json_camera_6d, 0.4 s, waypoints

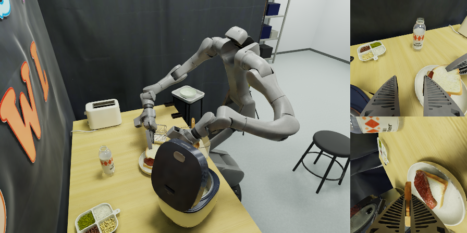R -137 177 1236, 12 90 -43, 29 38 88, 9. L -81 219 1089, -72 58 39, 0 -56 83, 67. Camera 953, 0 -83 -56
{"right": {"position": [-0.137, 0.177, 1.236], "rotation": [-0.948, 0.231, 0.218, 0.294, 0.380, 0.877], "gripper": 0.009}, "left": {"position": [-0.081, 0.219, 1.089], "rotation": [-0.696, -0.592, -0.406, -0.001, -0.564, 0.826], "gripper": 0.067}}

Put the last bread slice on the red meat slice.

{"right": {"position": [-0.139, 0.193, 1.233], "rotation": [-0.949, 0.226, 0.218, 0.292, 0.384, 0.876], "gripper": 0.008}, "left": {"position": [-0.081, 0.219, 1.090], "rotation": [-0.696, -0.593, -0.405, 0.000, -0.563, 0.826], "gripper": 0.067}}
